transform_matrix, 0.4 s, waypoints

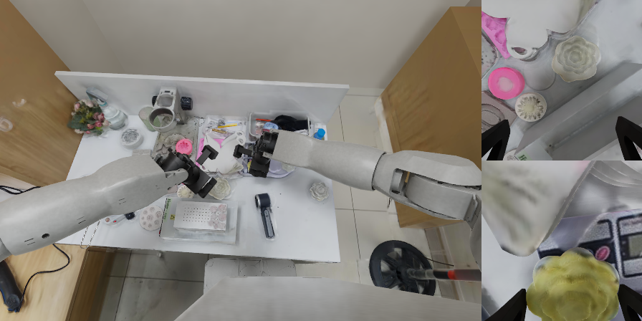R 515 -7 58, 3 15 -99, 98 -22 -1, 77. L 414 193 184, 18 -15 -97, -64 -77 0, 89. Base. Head 0 66. Camera 160 60 935, 40 0 -92, 1 -100 1
right matrix: 0.216 0.976 0.025 0.515 0.965 -0.218 0.149 -0.007 0.151 -0.008 -0.989 0.058; gripper: 0.077
left matrix: 0.747 -0.640 0.182 0.414 -0.621 -0.769 -0.152 0.193 0.237 0.001 -0.971 0.184; gripper: 0.089
base: 0.000 0.000 0.000
head: 0.000 1.157

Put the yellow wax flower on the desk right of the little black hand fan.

right matrix: 0.216 0.976 0.025 0.524 0.965 -0.218 0.149 -0.010 0.151 -0.008 -0.989 0.085; gripper: 0.036
left matrix: 0.748 -0.639 0.180 0.415 -0.621 -0.769 -0.152 0.193 0.235 0.002 -0.972 0.185
base: 0.000 0.000 0.001
